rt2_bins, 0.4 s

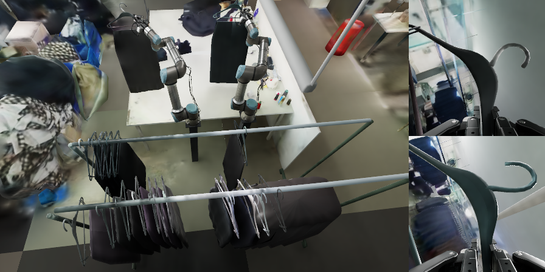R 647 -223 982, 96 21 19, -7 -46 88, 17. L 644 748 958, 72 62 31, 3 -47 88, 17. Camera -1265 346 2014, 50 -7 -86, -11 -99 2

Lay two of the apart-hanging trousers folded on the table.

0 167 156 110 128 128 142 255 161 128 122 127 129 122 254
